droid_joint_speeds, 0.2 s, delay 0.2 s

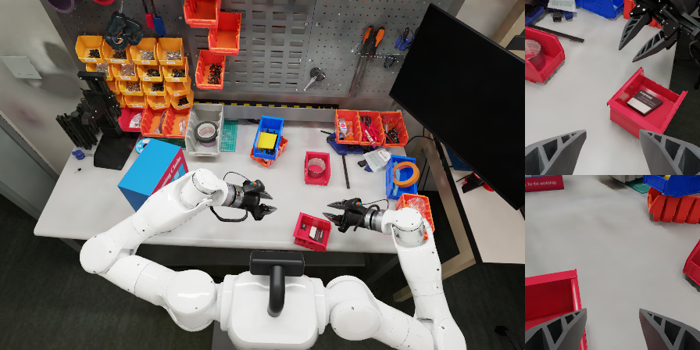R joints -123 -27 134 -120 43 34 61, 369 -219 118, 45 72 -53, 85 -52 2, 36. L joints 12 -21 -36 -130 -92 59 -17, 337 2 211, 21 -74 -64, -95 -32 6, 37. Camera -161 41 1122, 56 0 -83, 3 -100 3

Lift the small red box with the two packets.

[0.00, 0.12, -0.03, 0.12, 0.01, -0.15, 0.17, 0.55, -0.38, -0.08, 0.29, 0.03, 0.00, 0.00, -0.15, 0.55]
